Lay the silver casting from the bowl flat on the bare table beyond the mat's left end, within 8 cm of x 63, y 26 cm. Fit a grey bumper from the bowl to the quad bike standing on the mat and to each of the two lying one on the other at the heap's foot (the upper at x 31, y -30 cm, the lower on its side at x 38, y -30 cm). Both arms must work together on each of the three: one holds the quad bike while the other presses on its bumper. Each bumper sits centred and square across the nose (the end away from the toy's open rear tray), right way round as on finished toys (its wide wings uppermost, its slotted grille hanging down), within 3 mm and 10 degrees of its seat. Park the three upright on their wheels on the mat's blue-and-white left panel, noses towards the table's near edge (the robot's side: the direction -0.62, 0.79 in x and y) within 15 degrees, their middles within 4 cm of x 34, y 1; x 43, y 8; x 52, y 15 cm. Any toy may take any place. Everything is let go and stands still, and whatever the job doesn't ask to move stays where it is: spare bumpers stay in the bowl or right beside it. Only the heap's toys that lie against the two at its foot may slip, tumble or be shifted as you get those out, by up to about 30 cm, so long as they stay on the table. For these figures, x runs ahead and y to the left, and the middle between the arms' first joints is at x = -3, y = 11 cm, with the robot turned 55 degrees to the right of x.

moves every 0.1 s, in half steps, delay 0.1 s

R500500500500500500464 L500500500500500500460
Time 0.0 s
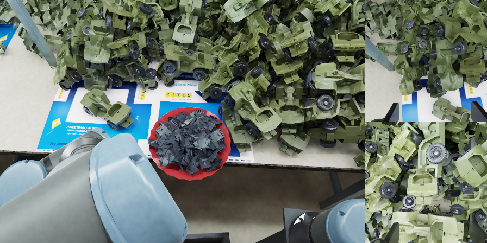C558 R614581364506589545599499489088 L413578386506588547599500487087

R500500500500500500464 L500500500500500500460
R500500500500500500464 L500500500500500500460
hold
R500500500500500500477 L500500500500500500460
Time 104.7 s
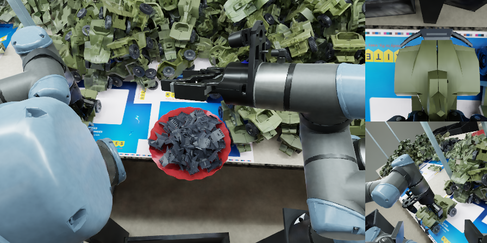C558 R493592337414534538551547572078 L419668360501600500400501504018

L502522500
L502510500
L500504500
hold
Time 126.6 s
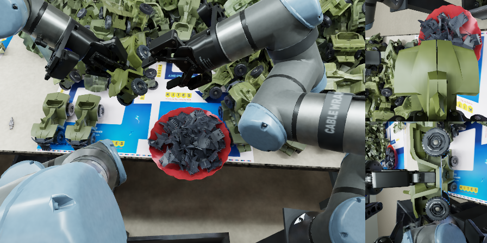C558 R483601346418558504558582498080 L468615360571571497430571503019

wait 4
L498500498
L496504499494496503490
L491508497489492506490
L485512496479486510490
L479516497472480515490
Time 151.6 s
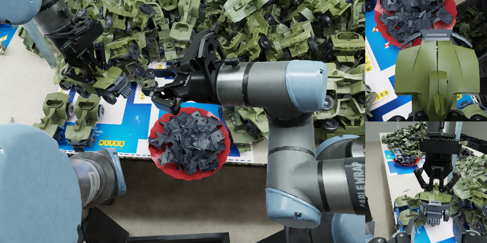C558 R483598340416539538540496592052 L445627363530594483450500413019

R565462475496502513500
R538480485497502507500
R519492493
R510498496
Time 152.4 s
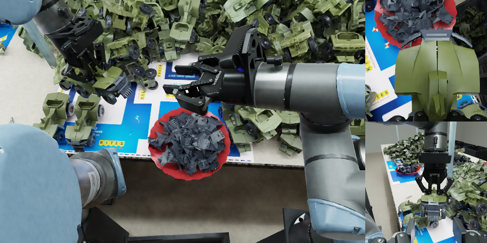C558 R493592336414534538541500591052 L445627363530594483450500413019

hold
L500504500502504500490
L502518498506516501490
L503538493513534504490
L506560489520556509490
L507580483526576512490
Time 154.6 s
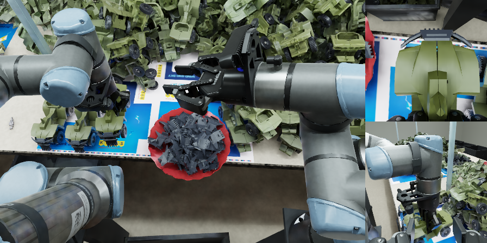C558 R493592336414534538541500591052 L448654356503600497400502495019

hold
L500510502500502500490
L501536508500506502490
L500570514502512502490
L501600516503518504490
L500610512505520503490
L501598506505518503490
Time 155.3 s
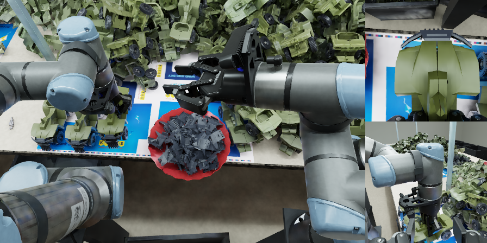C558 R493592336414534538541500591052 L448661357502600498400502499019

L500570502503514504490
L500544500502508502490
L500524498
L500512498
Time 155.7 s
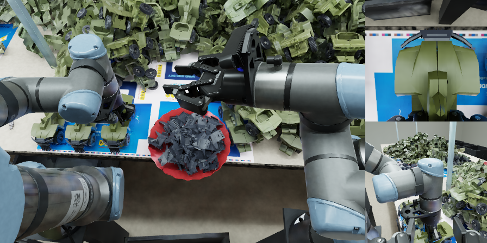C558 R493592336414534538541500591052 L448671358500600499400500505019

L500506498
hold
hold
hold
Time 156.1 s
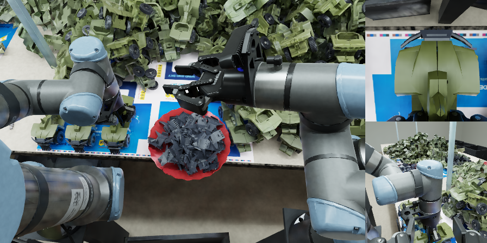C558 R493592336414534538541500591052 L448672358500600500400500506019

L500498500500500500522
L500498500500500500522
L500498500500500500522
L500498500500500500522
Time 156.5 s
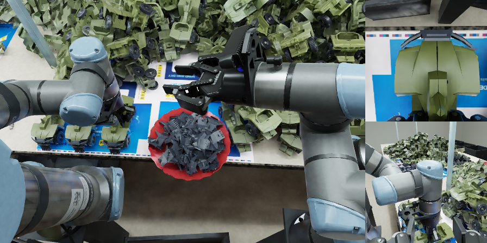C558 R493592336414534538541500591052 L448672358500600500400500506023

L500498502500500500513
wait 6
L500490502
L501460506
L501420506
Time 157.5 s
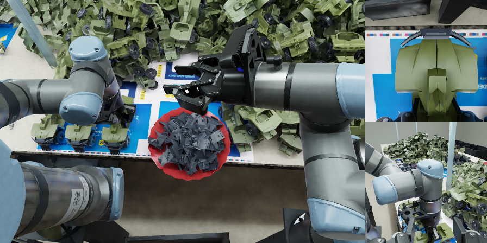C558 R493592336414534538541500591052 L448671358500600499400500506040

L501382504
L500364498
L501376492
L501410492
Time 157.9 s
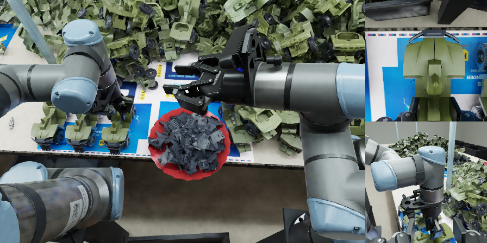C558 R493592336414534538541500591052 L448660359500600499400500506040

L501444492
L499470496
L500484498
L500492498
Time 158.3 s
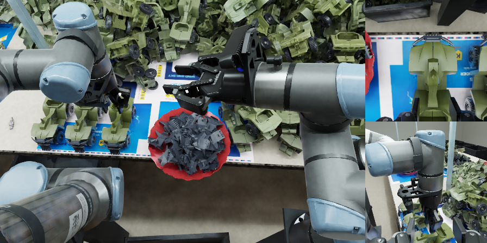C558 R493592336414534538541500591052 L448651358500600499400500506040

L500496500
hold
hold
hold
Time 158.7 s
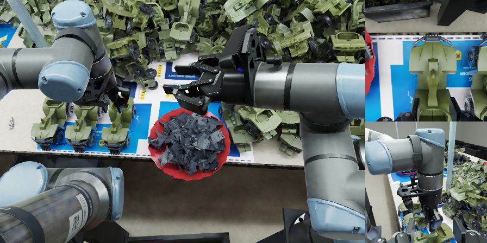C558 R493592336414534538541500591052 L448650358500600499400500506040

hold
hold
hold
hold
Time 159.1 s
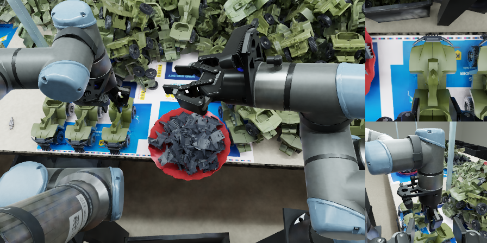C558 R493592336414534538541500591052 L448650358500600499400500506040

hold
hold
hold
hold
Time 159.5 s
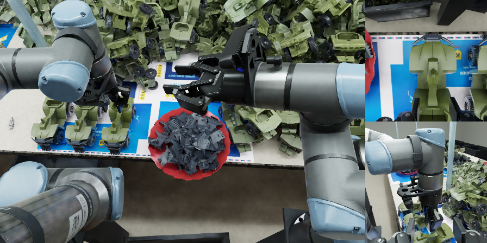C558 R493592336414534538541500591052 L448650358500600500400500506040

hold
hold
hold
hold
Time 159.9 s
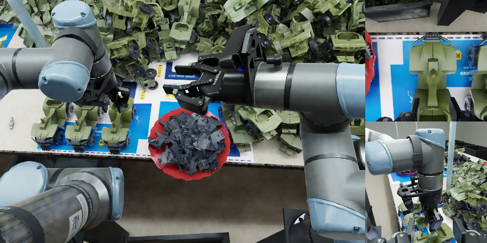C558 R493592336414534538541500591052 L448650358500600500400500506040

done
